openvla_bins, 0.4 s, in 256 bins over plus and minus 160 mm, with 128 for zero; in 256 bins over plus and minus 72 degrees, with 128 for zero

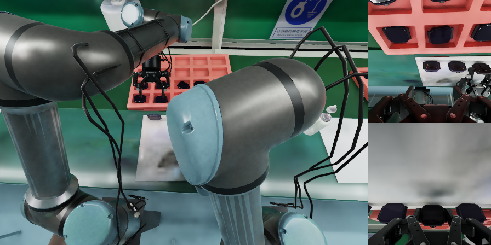R 44 -12 804, 4 -39 92, -100 -2 3, 61. L -134 -103 755, -2 97 22, 100 2 -3, 88. Camera 745, -2 -45 -89

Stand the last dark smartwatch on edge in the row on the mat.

128 129 129 128 128 128 145 128 128 128 128 128 128 255
